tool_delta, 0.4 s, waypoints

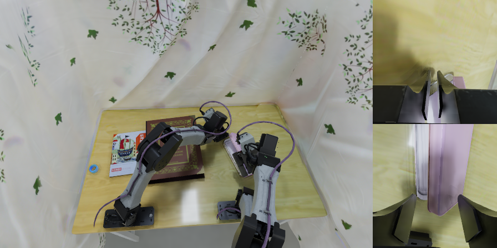R 246 839 351, -9 86 51, 91 -14 39, 68. L 171 888 537, 45 68 58, 77 -62 13, 10. Camera 908, -2 83 56, 100 3 0

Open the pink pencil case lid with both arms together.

R511517502492503498501 L500500500500500500501
